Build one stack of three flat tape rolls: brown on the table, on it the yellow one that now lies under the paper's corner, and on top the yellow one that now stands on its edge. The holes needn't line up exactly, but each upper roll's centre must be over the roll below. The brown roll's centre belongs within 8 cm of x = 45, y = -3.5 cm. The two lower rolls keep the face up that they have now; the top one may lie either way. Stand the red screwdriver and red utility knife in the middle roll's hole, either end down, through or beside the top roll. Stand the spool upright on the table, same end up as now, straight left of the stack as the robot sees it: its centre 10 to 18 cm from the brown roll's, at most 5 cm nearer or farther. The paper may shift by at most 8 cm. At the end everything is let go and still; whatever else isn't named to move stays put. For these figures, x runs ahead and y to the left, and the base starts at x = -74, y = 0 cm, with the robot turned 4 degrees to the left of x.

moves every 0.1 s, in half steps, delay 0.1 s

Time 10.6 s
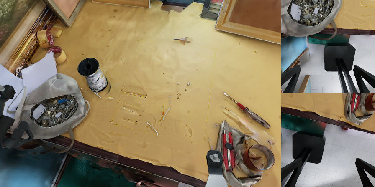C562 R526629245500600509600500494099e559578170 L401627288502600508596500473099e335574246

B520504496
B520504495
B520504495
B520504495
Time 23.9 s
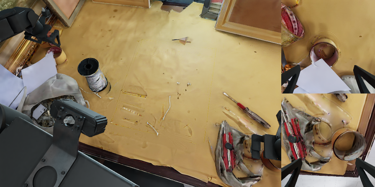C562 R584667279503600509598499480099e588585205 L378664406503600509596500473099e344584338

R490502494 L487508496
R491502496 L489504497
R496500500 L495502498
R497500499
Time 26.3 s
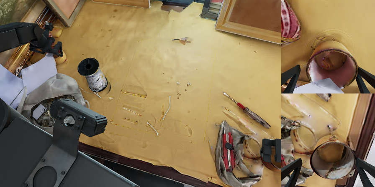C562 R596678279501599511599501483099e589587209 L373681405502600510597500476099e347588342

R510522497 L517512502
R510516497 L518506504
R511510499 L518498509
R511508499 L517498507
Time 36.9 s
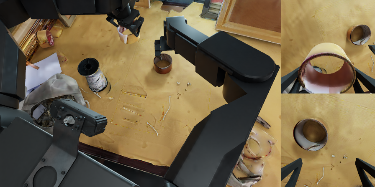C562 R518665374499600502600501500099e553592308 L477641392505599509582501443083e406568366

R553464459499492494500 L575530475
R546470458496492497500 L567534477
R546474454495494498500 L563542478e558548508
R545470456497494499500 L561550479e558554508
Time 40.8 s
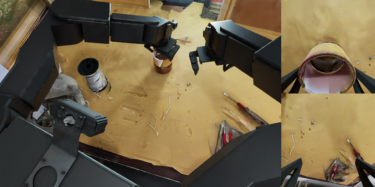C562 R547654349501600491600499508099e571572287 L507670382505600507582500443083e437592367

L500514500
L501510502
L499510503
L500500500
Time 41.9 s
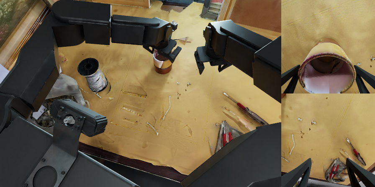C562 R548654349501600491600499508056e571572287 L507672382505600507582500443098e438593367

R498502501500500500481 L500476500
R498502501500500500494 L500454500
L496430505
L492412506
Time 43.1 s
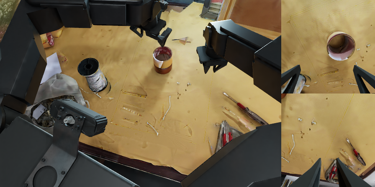C562 R548654349501600491600499508028e571572287 L496648385505600507582500442099e424577368

L417456532502500504500
L418470525502504508500
L421478521504506507500
R503504492 L419482522502506508500
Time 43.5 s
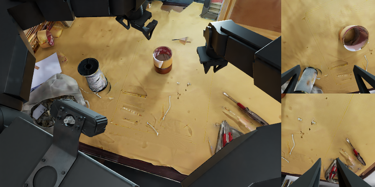C562 R548654349501600491600499508028e571572286 L483641390502600507580502440099e412571367

R504506487498502501500 L415488524503506510500e444462484
R505508479496502500500 L415492524504508512500e449462484
R506506486 L441488513502504508500
R507510478494502501500 L440494515501502506500
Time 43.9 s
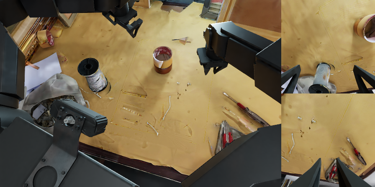C562 R548654347501600491600499508028e572572286 L470640394496600509575509435099e404566365

R508514469492504502500 L429498515500508509500
R512516462491506500500 L411494524503506510500
R510512472494504501500 L435492518503502505500
R504512473494502501500 L441494513501504506500
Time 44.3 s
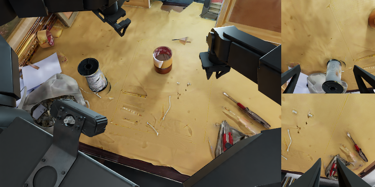C562 R549656343501599487600500506028e573572284 L458640398490599510571514431099e396565363

R506514468494504501500 L434494512501510511500
R508518460491504500500 L414494520503506510500
R508514471492502502500 L436494515
R506514472492502502500 L440496511501502506500
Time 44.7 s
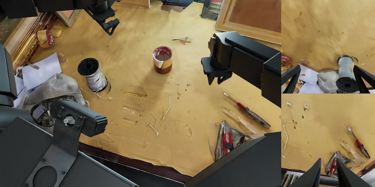C562 R551658338501599483600500504028e575573282 L447640401485598512566519427099e390564361

R507518467492506502500 L435494514501508511500
R509522457489506501500 L416492521501504511500
R506518468492504502500 L434494516e450512486
R502518470492502502500 L437496517502500504500e452516487
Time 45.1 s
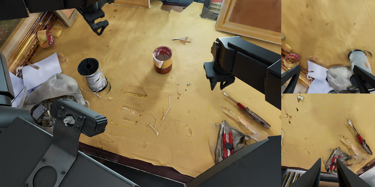C562 R552659333500598480600500501028e576573280 L436639403478596514558525423099e384564359

R504520464492504502500 L432496522502506504500
R507526458489504501500 L411502524500502509500
R503522467492502502500 L432502517501496506500
R502520470492502502500 L438496519503498505500
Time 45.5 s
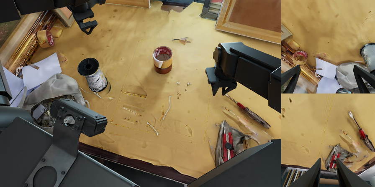C562 R553661328500597476600500500028e578574278 L425640406474595515552527419099e376566357

R506520463490504503500 L431490523503506510500e455516483
R509524457489506501500e517522480 L410492527503502510500e443522478
R505520466492504502500 L437500517
R499520469493502504500 L436514511500498504500
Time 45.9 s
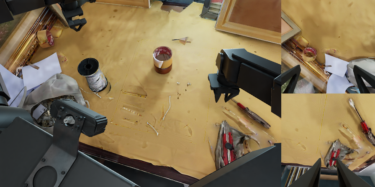C562 R555664323500596471600499497028e579575275 L414637411469593520546533417099e370568355

R500514470492504502500 L429516515500506509500
R506518463492506502500 L408518519498502510500
R506520459490504503500 L405522520500500509500
R507524453488504502500 L412524521503502510500e460532485
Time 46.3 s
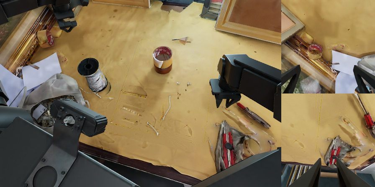C562 R556665318498595468600500495028e581577273 L403640414464590522537536414099e366570353

R506524456489506501500 L416528517500502509500e463536485
R506524456489506501500 L421542512498500505500
R505522454490504503500 L420540515503500510500
R505522454490504503500e515524476 L422546511500502509500
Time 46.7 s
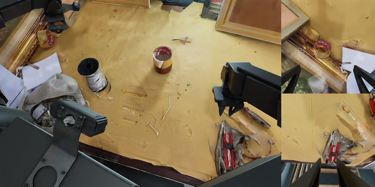C562 R558668311497593463600500492028e583578270 L390645419459587527529541413099e362574351

R501518468492504502500e511522483 L442536501497498506500
R499518471493504504500 L437536501497496508500e479530491
R499512476495502503500 L439536509501502506500e477534491
R502512474494504501500 L436546502499498503500
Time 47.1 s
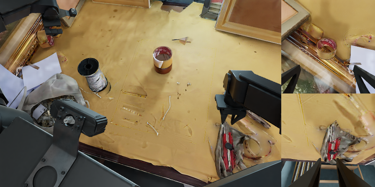C562 R559671305496591459599499490028e584580268 L382652422455584530522543412099e360578351

R503514471494504501500 L438532503500496504500
R501512479 L457520500
R501512477494502501500 L461518498498498505500
R502514478494502501500 L461520498
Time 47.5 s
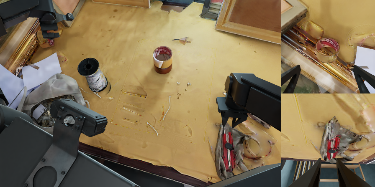C562 R559672303495590457599500488028e585581266 L376657423454583531520543412099e359581351

R501514479 L462520497500498504500e487518493
R501512481 L465516498e485518492
R500512482 L470516495
R502512483496502500500e506516490 L465508498501496502500
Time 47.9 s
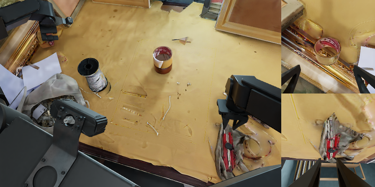C562 R560672301495590456599500487028e585581265 L373660424453582532517544412099e359583351

R501512481494502501500e506518490 L464510496
R497510486 L468512494
R498504496 L469508493
R496502497 L472504494
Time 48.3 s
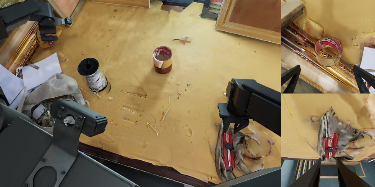C562 R561674298495588454599499487028e586583264 L371662425452582532516544412099e359584351

R498502496 L474504493
R498504496 L476504492
L477504494
R498504496 L476504492
L481502494
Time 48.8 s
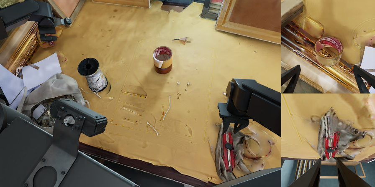C562 R560674298494588454599499486028e586583264 L370662425452582532517544412099e359584351

L491502496
hold
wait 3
R500510500500496500500 L489518506498502501500
R499518498500494500500 L480534510
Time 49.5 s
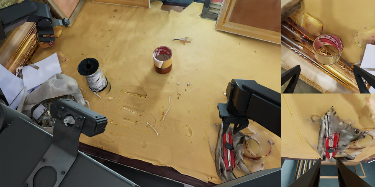C562 R560674298495588454599499487028e586584264 L368662424452582532517544412099e358584351

R498528496 L467548515
R502530499 L473548518
R504526500497498499500 L485542519
R504520503 L495532521e520524517
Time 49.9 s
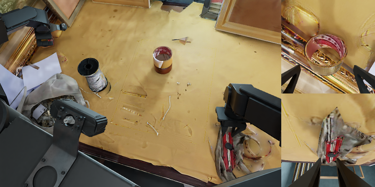C562 R559679297495588453599500489028e587586264 L360671426452582530518543412099e359587352

R506516508e500516504 L499520516e513520511
R507516505e501516502 L505518513
R504514507 L509512518
R510508511 L511514517
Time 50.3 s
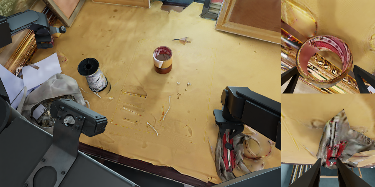C562 R559682296495588452600500491028e587589265 L356676427451582530518543412099e361591354

R510508511 L511514512
R509510509 L508514511
R506510508 L508514511
R507508510 L509514513
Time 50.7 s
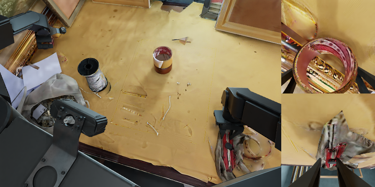C562 R559683296495588452600500490028e587590265 L355678429451582530518544412099e363592355

R507506510 L513510511
R507506510 L515506508
R506504511 L517504507
R506504511 L517504507
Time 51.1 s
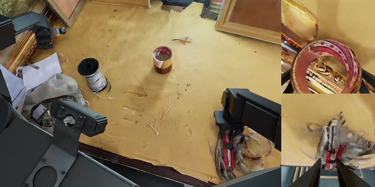C562 R559684296495588452600500490028e587591265 L354680429451582530519544412099e364593356

R506502511 L517504507
R506502511 L517502507
R504502507 L515502503
R505502504 L505502502
hold
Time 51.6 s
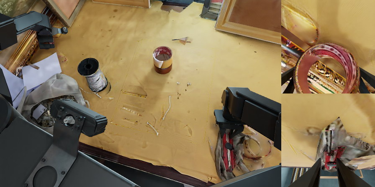C562 R560684297496588452599499490028e586591266 L356680430451582531518544412099e365593356

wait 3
R500502500
R500504500
R500506500
R499508498
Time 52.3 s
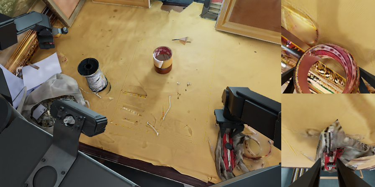C562 R560684297496588453599499490028e586591266 L357680430451582531517544412099e365593356

R499510498
R499510498
R499508498
R500500500
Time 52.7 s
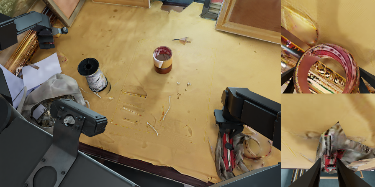C562 R560685297496588453599499490028e586591267 L357680430451582531517544412099e365593356

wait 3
R500500500500500500478 L500500500500500500474
R500500500500500500478 L500500500500500500474
R500500500500500500490 L500500500500500500486
R500500500500500500492 L500500500500500500489
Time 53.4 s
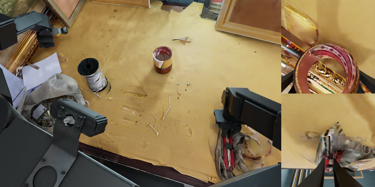C562 R560685297496588453599499490015e586591267 L357680430451582531517544412085e365593356

R500500500500500500492 L500500500500500500489
R500500500500500500492 L500500500500500500489
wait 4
R500492500 L506476495
R500482500 L511454490
R500472500 L525434492503502494490
R501464502 L521420489504500491490
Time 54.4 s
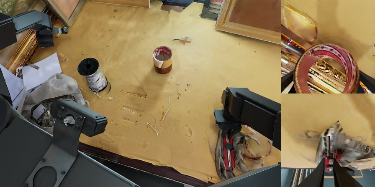C562 R560685297496587452599499490015e586591266 L358676429449581530515543411085e364591355

R501456506 L521420484503500489490
R499468503 L519446493503502492490
R497470504 L529450491504502487490
R497462504505498502490 L540444486502502483490
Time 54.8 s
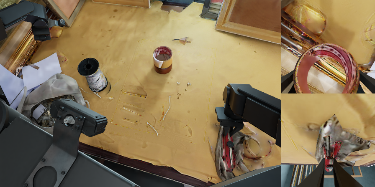C562 R560680297496587451599499490015e586588266 L361665427451582530517543411085e358586351

R497454508507496501490 L548428488507502478490
R498464505505498502490 L529450494506500486490
R495468512508494503490 L534456491504502482490
R493462517510492502490 L543448487502502478490
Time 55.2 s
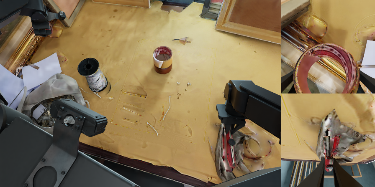C562 R560676298497588453600499491015e586585264 L369656425460586531520542411085e355583348

R493454522512490501490 L553432488507504474490
R496464518510492502490 L537450492506502481490e477500478
R492464520510490502490 L536458488504502482490
R492460527513486502490e495466498 L550460483503502476490
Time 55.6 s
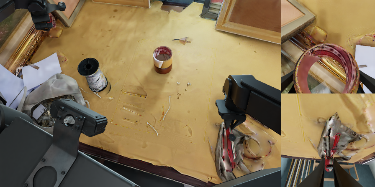C562 R560671301498590456600500496015e586582264 L378646424472590534524541412085e352582345

R490450537517482502490e494460497 L554458478503504476490
R493462522511490499490 L533466485503502485490
R489470517510488502490 L536466488505502484490
R486464525513482502490 L553470481506502477490
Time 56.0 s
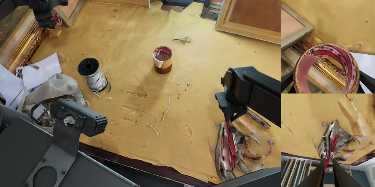C562 R559665306500593463600502504015e586578263 L387642421483593534528537411085e351582344

R489454535516482501490 L567464476505504475490
R486450539519482501490 L571472472505504475490
R487454536517482502490 L570478475506504477490
R488454533516482501490e491466500 L574486468503506476490
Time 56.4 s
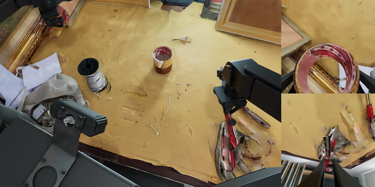C562 R558660311502596471599503515015e585575263 L400639418498593536534534412085e350582343

R491464525512490501490e490468503 L545490479503504485490
R492462524511490499490 L548496475502506486490
R494470523512488501490 L562500472501504481490
R493462531514486502490 L576500465501506479490
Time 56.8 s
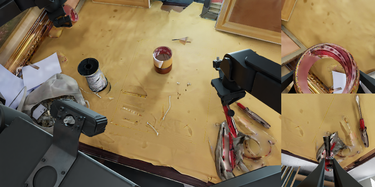C562 R555654317502598479597503524015e584571263 L411637415510592538537532413084e350582343

R495466525511492499490 L555498471500506487490
R495464530515494499490 L560498473502508486490
R493462535519490501490 L576496472502506478490
R493456538519490501490 L587500464501510479490
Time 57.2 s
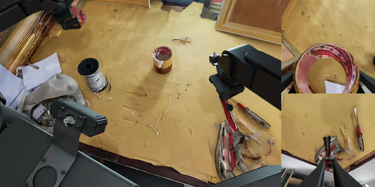C562 R554651320502599485595503532015e584570263 L421637412521589540541529414084e351583344

R500462530513496500490e492474497 L565498468500510487490
R499464532516496501490e492476497 L561498470500508487490
R499464537518494500490 L569496473501504479490
R498466535517496502490 L584498463501508479490e516524517
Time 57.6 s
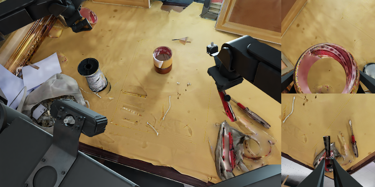C562 R552646326501600495593501537015e583567263 L433638409532586540543525413084e353584347

R500470527514498502490 L564498467500510487490e512522514
R499464532516498501490 L564498467501508484490
R497464538519498501490 L567494472503504480490
R495458543522498502490 L582498459501508479490
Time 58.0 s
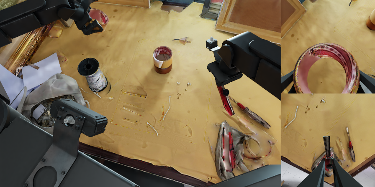C562 R551643331498600503592500539015e583567262 L445638405542581541545521413085e356587350

R498464530516498501490 L563498465500508487490
R499466532517500502490 L559496467502508486490
R495464539522500504490 L566494470503506480490
R497462542522500504490 L581498460501508479490
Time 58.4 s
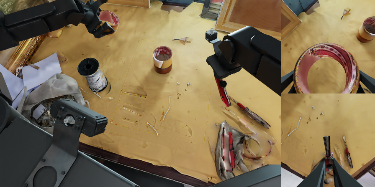C562 R550640336496599512592499540015e583566262 L455638402551575542545518413085e359589353

R499472528514500502490 L563498465500508487490
R499474528515500503490 L559496467500508487490e522526516
R493470535520500503490 L564494471501504479490e524534517
R495468539521500505490 L579498461501508477490
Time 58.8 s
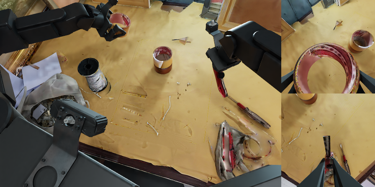C562 R548636343493596525591496541015e583566262 L468638398561568541546512412085e366593357

R495476525513500504490 L560496464502508486490
R498476526515502503490 L556494469502506486490
R493476533518500504490 L564492471501504481490
R492474536519498506490 L577500462501508479490
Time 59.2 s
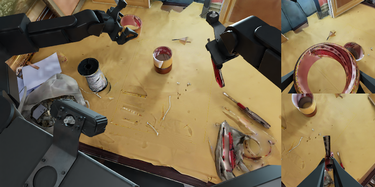C562 R547631348490593536591494541015e583566262 L480638394569559541546508412085e372598360

R495486525513500502490 L557498466502508486490
R497486524513502504490 L548508470501506488490
R490480532517500507490 L555512476502504486490
R492476536519500506490 L570526466500506487490
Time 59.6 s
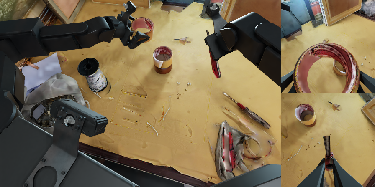C562 R545628354486588546591493540014e583567262 L491640390576551540544504410085e380604363

R493476538521500505490 L567536472501504488490e552560509
R494480532516500505490 L549542486498500492490e542556503
R496484527513500504490 L537542492496498493490
R497484524511500503490e503516505 L529524496
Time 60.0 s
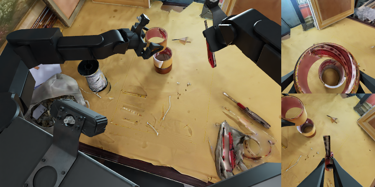C562 R544624361483581557591491540014e583568264 L504647384581545538542501409085e389614365

R498488517508500503490 L521516498501500497490
R499490516509502504490 L512520498
R498490514508500503490 L506524499
R498490513505500502490 L506522499
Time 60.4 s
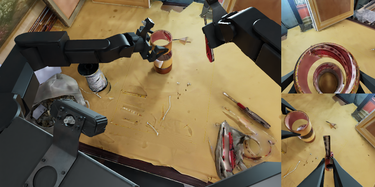C562 R543622364482577561591490540014e583570265 L508651384582543538542501409085e393617365

R499492512505502502490 L508516498499500498490
R498492510505500502490 L508514498
R500492509505500502490 L504516500
R501490511505502502490 L506514499
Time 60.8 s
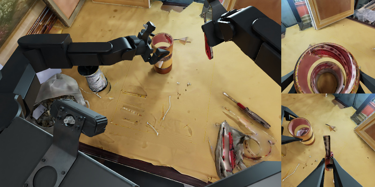C562 R543621366481575563591489540014e583571265 L509654383582542538542500409085e394619365

R500492509 L506510499
R498496505 L504506498
R500496504
R502496504
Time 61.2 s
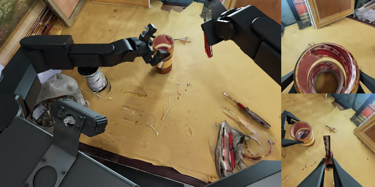C562 R542620366481574564591489540014e583571266 L509656383582543538542500409085e395620365

R502496504
R502496504
hold
hold
hold
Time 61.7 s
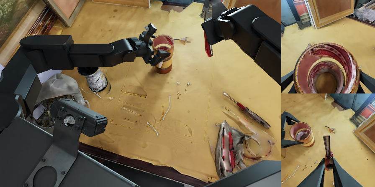C562 R542620367481574565591489539014e583571266 L509656383582542538542500409085e395620365

L500502500
L498506501
L496512500
L494514501
L494514501
L493514504
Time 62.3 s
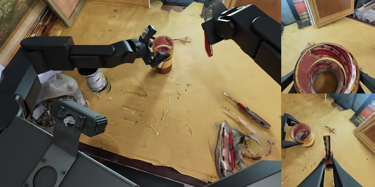C562 R542620367481574565591489539014e583571266 L509657383582542538542500409085e395621365

L496514505
L495516503
L496516502
L498514501
